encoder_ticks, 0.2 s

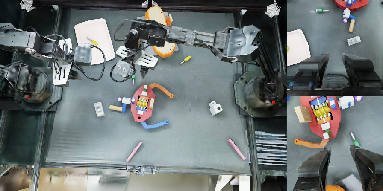R joints -12 37 -34 20 92 -74, 38 42 121, -34 -2 -94, 43 88 -17, 33. L joints -1 -40 38 1 69 -3, 3 243 206, 0 -34 -94, -100 -1 0, 24. Camera -284 22 937, 28 0 -96, 2 -100 1
1906,2464,1656,2271,3091,1204,33,2033,1597,2482,2060,2838,2019,24

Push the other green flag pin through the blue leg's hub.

1856,2522,1578,2311,3135,1055,34,2029,1617,2481,2064,2838,2019,24
